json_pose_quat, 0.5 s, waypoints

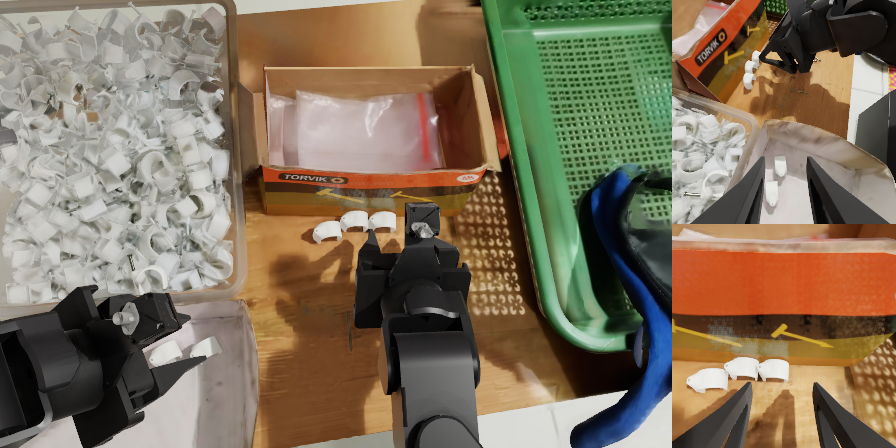R 555 -87 38, 80 -5 -59, -5 -100 2, 46. L 456 116 136, 24 -71 -67, -95 -32 0, 32. Camera 373 56 709, 29 -12 -95, -10 -99 9
{"right": {"position": [0.555, -0.087, 0.038], "rotation": [0.018, 0.893, -0.016, 0.450], "gripper": 0.046}, "left": {"position": [0.456, 0.116, 0.136], "rotation": [0.239, 0.743, -0.531, 0.331], "gripper": 0.032}}

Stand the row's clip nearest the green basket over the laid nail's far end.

{"right": {"position": [0.563, -0.091, 0.021], "rotation": [0.011, 0.885, -0.009, 0.466]}, "left": {"gripper": 0.033}}
